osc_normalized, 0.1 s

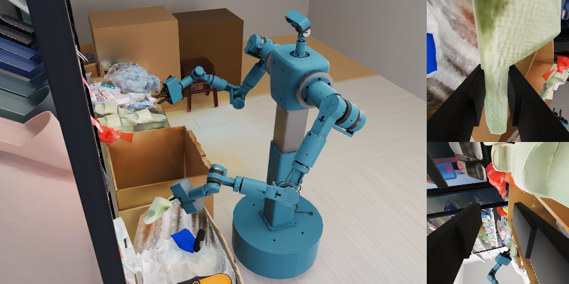R 598 -492 957, 86 49 -16, -20 2 -98, 32. L 681 252 842, 41 -62 -67, 39 -55 74, 18. Base. Camera 883 1467 1992, -25 -79 -56, -95 30 0

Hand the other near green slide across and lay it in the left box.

[0.000, 0.000, 0.000, 0.000, 0.000, 0.000, 0.09, 0.016, 0.020, -0.116, 0.045, 0.035, 0.005, 1.00, 0.000, 0.000, 0.000]
